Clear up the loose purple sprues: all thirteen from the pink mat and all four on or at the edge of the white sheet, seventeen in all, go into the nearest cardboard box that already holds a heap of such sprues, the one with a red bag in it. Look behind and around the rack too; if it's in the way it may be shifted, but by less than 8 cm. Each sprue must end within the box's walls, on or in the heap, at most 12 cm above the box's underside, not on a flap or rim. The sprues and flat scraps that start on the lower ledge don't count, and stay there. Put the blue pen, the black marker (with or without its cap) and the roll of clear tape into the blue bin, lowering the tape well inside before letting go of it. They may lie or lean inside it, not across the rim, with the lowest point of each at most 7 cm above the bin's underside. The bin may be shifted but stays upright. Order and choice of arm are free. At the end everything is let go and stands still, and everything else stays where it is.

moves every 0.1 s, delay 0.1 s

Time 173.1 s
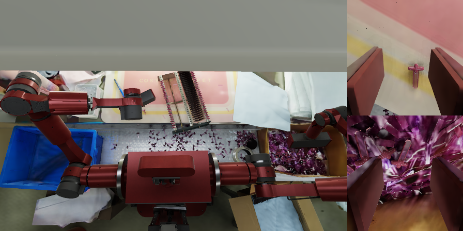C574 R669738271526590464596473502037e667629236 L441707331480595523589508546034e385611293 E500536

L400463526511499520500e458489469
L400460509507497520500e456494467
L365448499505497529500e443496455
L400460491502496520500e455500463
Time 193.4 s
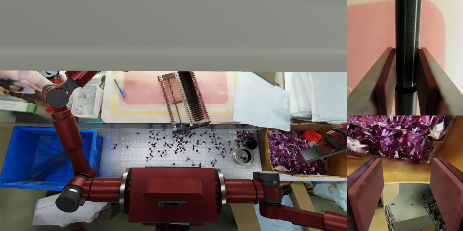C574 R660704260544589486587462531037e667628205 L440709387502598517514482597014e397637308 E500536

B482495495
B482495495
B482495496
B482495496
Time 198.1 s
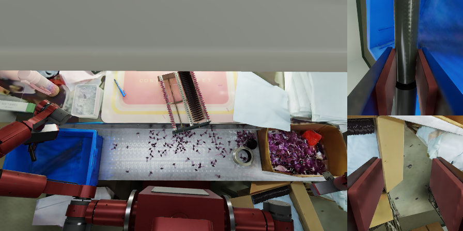C574 R667704230543589484588462528037e672628175 L327711268444566449564573524014e363611248 E500536

L500501498
hold
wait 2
L495508499502501498490e492502495
L485529497506503493490e474508483
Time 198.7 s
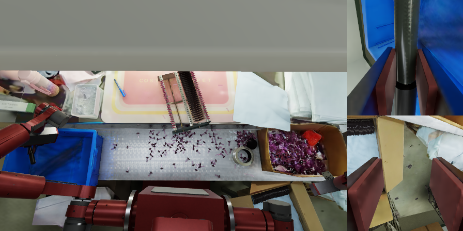C574 R667704230543589484588462528037e672628175 L326712268444567450565572524014e357613245 E500536

L482554498511507486490e454518471
L492572502514511480490e444528465
L511576508515513477490e446535467
L525565512514513479490e456535474
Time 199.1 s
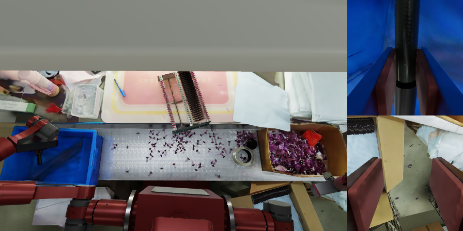C574 R667704230543589484589462527037e672628174 L323740269460587471586547523014e341621237 E500536

L523540511509509486490e473524486
L510515505503503494490e490510495
L502503501
hold
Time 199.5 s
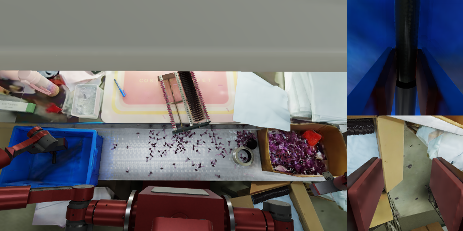C574 R667704230543589484588462528037e672628175 L329751271470593480592534519014e331628232 E500536

hold
hold
hold
L500499500500500500522
L500499500500500500522
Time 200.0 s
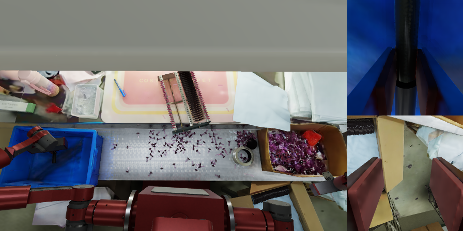C574 R667704230543589484588462528037e672628175 L329751271470593481592533519021e331628232 E500536

L500499500500500500508
hold
hold
hold
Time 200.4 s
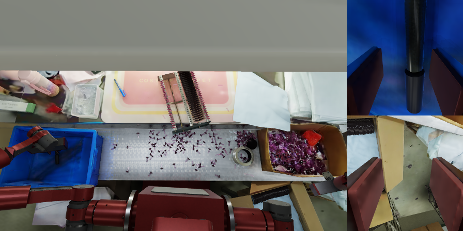C574 R667704230543589484588462528037e672628175 L329751271470593480592533518036e332627230 E500536

L498491500500499502500e503496496
L494467497499497504500e510485487
L493441492498494506500e519475475
L499425485497492506500e525471468
L508424480497492504500e526472465
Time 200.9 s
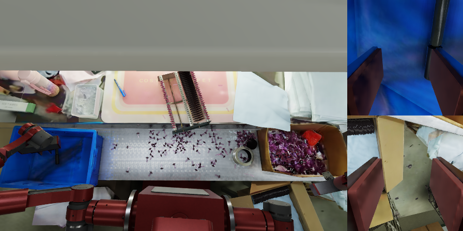C574 R667704230543589484588462528037e672628175 L327733268466591476589540523036e336621224 E500536

L514435480498494502500e524478468
L512460486499497501500e515487479
L505485494e506495491
L500497499
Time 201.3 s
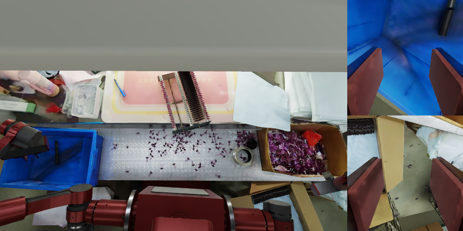C574 R667704230543589484588462528037e672628175 L331710261464589471585544529036e344613213 E500536

hold
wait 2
L501497505501498500500e504497503
L502489522506494503500e517488512
L506478546512489506500e535478525
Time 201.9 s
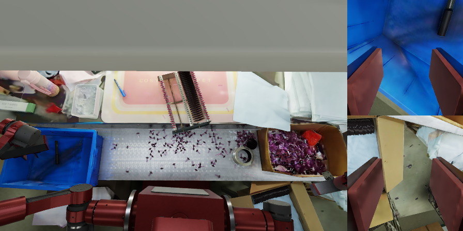C574 R667704230543589484588462528037e672628175 L331708264465589472584543532036e347611215 E500536

L515470573517488507500e551473540
L532469598521491507500e564476554
L557473619523495505500e573483565
L586485630523500500500e578496570
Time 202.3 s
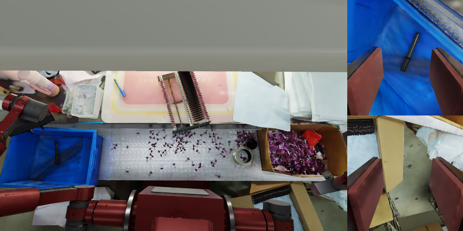C574 R667704230543589484588462528037e672628175 L348694306460592497574534559036e374603234 E500536

L616503628521505496500e579508571
L632518611518508492500e574518563
L634532583512510489500e564524553
L614533553507508489500e549524539
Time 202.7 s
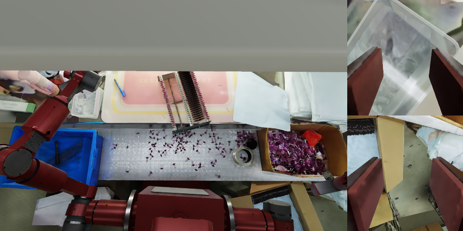C574 R667704230543589484588462528037e672628175 L396698347471593524581510558036e402605256 E500536

L572523527503505492500e529516522
L527510508501502497500e511507508
L504502501
hold
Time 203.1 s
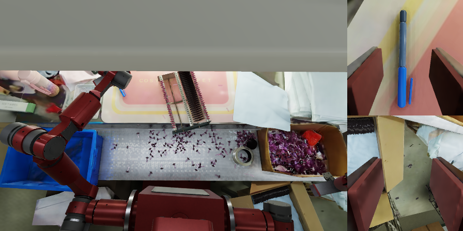C574 R667704229543589484589462527037e672628174 L423706357482594529585500552036e414611265 E500536

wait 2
L498505501500500500495
L496511502499500500495
L496512502499500500493e486506508
L496512502500500500494e484506508
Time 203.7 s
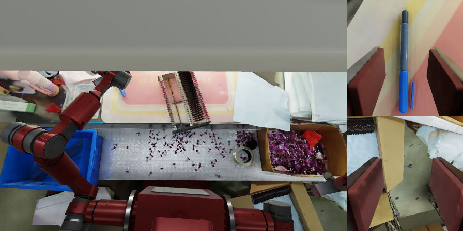C574 R667704230543589484589462527037e672628174 L422708358482594529585500553030e414612266 E500536

L496512502
L497512502
L497512502
L497512503
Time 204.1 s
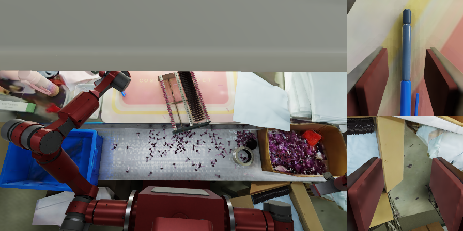C574 R667704230543589484589462527037e672628174 L421713359482594529585500552027e410614270 E500536

L497512503e493507508
L497512503e493507508
L498507502
L499504501
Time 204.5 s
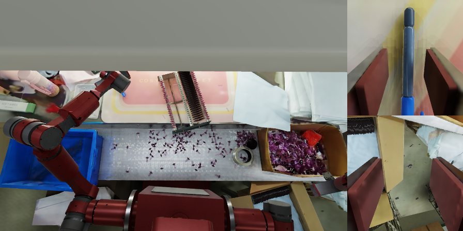C574 R667704230543589484589462527037e672628174 L420717360482594529585500552027e409616272 E500536

L499504501
L499503500500500501473
L500501500500500501473
L500500500500500500493
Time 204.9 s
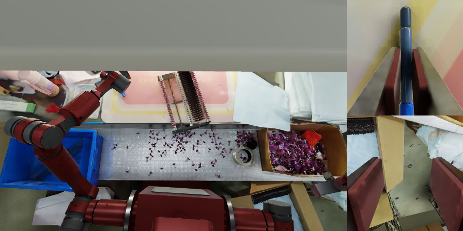C574 R667704230543589484589462527037e672628174 L419719360482594529585500553008e409616272 E500536

L500500500500500500493
L500501500500500500493
L500494500
L500488500
L501490500
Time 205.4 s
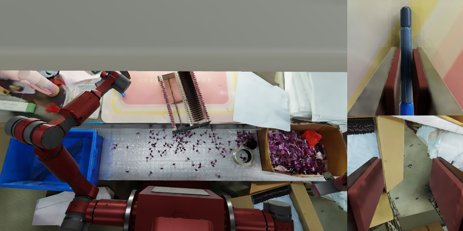C574 R667704230543589484589462527037e672628174 L419718360481594529585501553008e409616272 E500536

L500490500
L500488500
L500490500
L500490500e493500499
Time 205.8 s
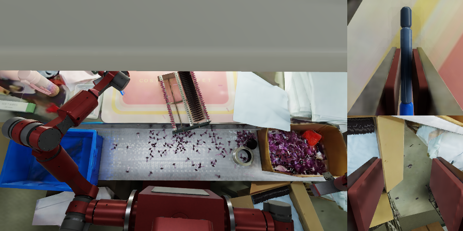C574 R667704230543589484589462527037e672628174 L419713360481594529585501552008e408615271 E500536

L500487500e493499499
L500490500
L500496500
hold
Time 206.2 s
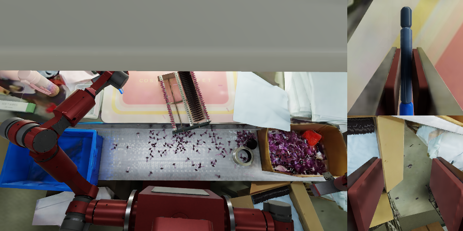C574 R667704230543589484589462527037e672628174 L419709360481594529585501553008e406614270 E500536

hold
hold
L489494495500496500493e498497496
L460477481500483501493e492487482
L428456460500468501493e486476465
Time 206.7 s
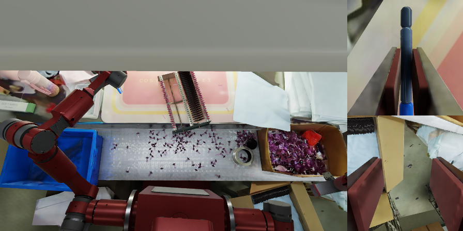C574 R667704230543589484589462527037e672628174 L415706359479594528581501558008e405612267 E500536

L410443435501457499493e481469448
L409441412501450496493e477467436
L420448397500448492493e475472430
L439459393500450489493e475479430
